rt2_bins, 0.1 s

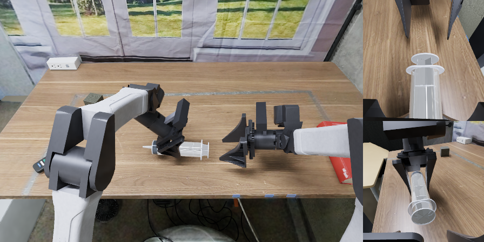R 385 -112 67, 26 93 -25, 95 -29 -8, 74. L 414 31 35, -13 -70 -70, -98 19 0, 44. Camera -23 35 627, 69 -2 -72, -4 -100 -1

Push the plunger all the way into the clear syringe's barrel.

0 128 128 128 128 128 128 0 128 128 128 128 128 128 255
